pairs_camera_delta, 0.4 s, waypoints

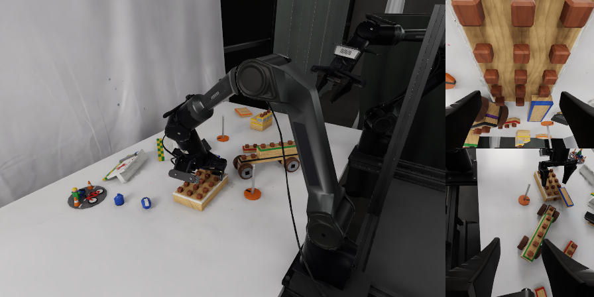R 300 -156 796, -55 83 -7, -71 -42 56, 49. L -52 68 806, 23 56 80, -89 -22 41, 98. Camera 497, 0 -88 -47

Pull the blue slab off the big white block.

R: position x=+0 y=+0 z=+0 rotation rx=+0.0 ry=+0.1 rz=+0.0 grip=+1 | L: position x=+3 y=+27 z=+24 rotation rx=+0.6 ry=-0.2 rz=-0.2 grip=+1
